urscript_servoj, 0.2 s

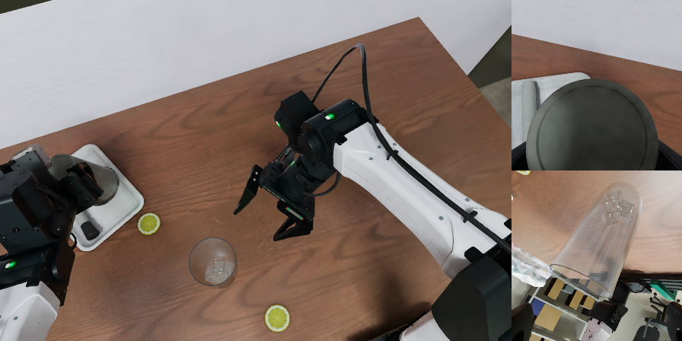R joints 11 103 86 -74 -45 52, 300 -75 191, -14 69 -71, -71 -57 -42, 84. L joints -4 99 68 -3 -2 -15, 502 222 195, 83 -2 -55, 10 -98 19, 66. Camera 155 -14 760, 38 -14 -91, -37 -93 0
servoj([0.1941, 1.7998, 1.4949, -1.2916, -0.7911, 0.9066]) # right
rq_move(19) # right
servoj([-0.0772, 1.7208, 1.1930, -0.0597, -0.0269, -0.2569]) # left
rq_move(71) # left

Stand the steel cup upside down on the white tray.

servoj([0.2183, 1.6718, 1.3039, -1.2214, -0.6532, 0.8536]) # right
rq_move(27) # right
servoj([-0.0642, 1.8337, 1.3062, -0.1752, 0.0464, -0.1275]) # left
rq_move(88) # left
